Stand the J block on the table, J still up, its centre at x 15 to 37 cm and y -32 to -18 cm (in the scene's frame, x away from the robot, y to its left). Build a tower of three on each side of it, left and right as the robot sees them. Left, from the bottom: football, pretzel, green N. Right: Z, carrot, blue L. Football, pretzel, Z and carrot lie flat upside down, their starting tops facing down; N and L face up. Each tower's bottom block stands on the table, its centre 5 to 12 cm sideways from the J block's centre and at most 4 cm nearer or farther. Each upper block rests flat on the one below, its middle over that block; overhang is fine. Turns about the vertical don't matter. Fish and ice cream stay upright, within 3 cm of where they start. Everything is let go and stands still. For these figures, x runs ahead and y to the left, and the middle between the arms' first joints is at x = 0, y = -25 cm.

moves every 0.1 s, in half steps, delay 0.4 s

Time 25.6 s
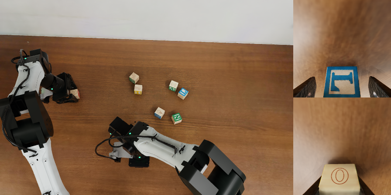C564 R498724301500600499504501600030 L432725363543590507479502598061

R506514501 L500496502
R506514501 L500494504
R504514502498500498538 L500494502502500500467
R506514501498500498538 L500494502500500500467
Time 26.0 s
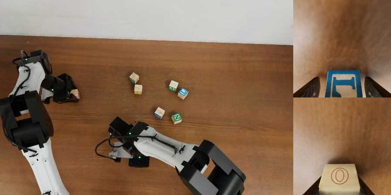C564 R498724301500600499504501600030 L433726363543590507480503598052

R506512499498500496522 L500494502500500500484
R504504502 L500494502502500500489
R504502502 L500496504502500500489
R504502502 L500494502500500500489
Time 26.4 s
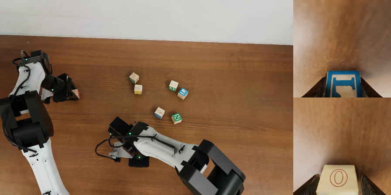C564 R498725301500600499504501600055 L433726363543590507480502598032

R504502502 L500496502
R504502502 L500496504
R504504502 L498496504
R504504502 L498496504
R504502502 L498496504
R504502502 L498496504
R504502502 L498496504
R504502502 L498496504
R504502502 L498496504
R504502502
R504502502
R504502502
R504502502
